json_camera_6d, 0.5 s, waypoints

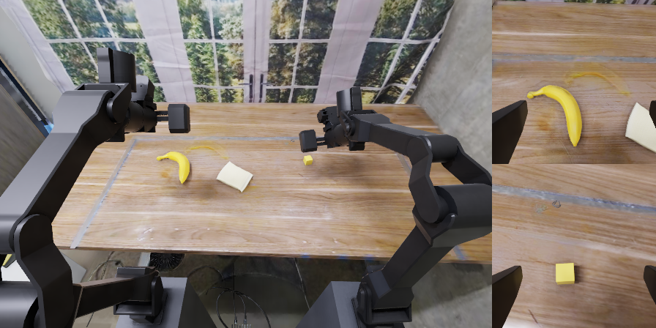R 243 -72 749, -8 3 100, 99 -13 8, 86. L -214 -104 583, 4 -11 99, 100 -1 -4, 86. Camera 626, -2 -68 -73
{"right": {"position": [0.243, -0.072, 0.749], "rotation": [-0.135, -0.991, 0.015, 0.988, -0.133, 0.084], "gripper": 0.086}, "left": {"position": [-0.214, -0.104, 0.583], "rotation": [-0.013, -0.994, -0.111, 0.999, -0.008, -0.039], "gripper": 0.086}}

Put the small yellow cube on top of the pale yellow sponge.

{"right": {"position": [0.227, -0.036, 0.808], "rotation": [-0.180, -0.982, 0.054, 0.975, -0.171, 0.139], "gripper": 0.086}, "left": {"position": [-0.214, -0.104, 0.583], "rotation": [-0.013, -0.994, -0.111, 0.999, -0.008, -0.039], "gripper": 0.086}}
